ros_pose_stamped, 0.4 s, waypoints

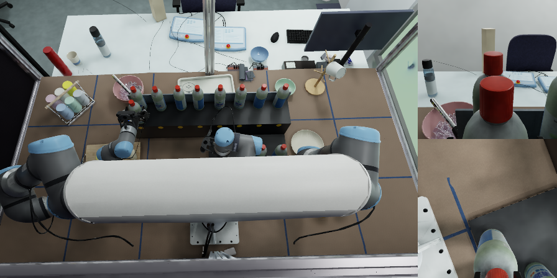R 256 -46 246, 0 0 -100, 93 -37 -1, 39. L 551 401 299, 94 -1 -34, -1 -100 0, 88. Camera -149 16 1496, 39 0 -92, -3 -100 -1
right_pose: {position: {x: 0.2558, y: -0.0463, z: 0.2459}, orientation: {x: -0.828, y: -0.560, z: 0.001, w: 0.003}}
right_gripper: {position: 0.0386}
left_pose: {position: {x: 0.5507, y: 0.4013, z: 0.2987}, orientation: {x: 0.820, y: -0.004, z: 0.573, w: 0.004}}
left_gripper: {position: 0.0876}

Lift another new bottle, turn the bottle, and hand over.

right_pose: {position: {x: 0.2924, y: -0.0071, z: 0.2944}, orientation: {x: -0.977, y: -0.215, z: 0.001, w: 0.004}}
right_gripper: {position: 0.0000}
left_pose: {position: {x: 0.5413, y: 0.4014, z: 0.2987}, orientation: {x: 0.820, y: -0.008, z: 0.573, w: 0.004}}
left_gripper: {position: 0.0878}
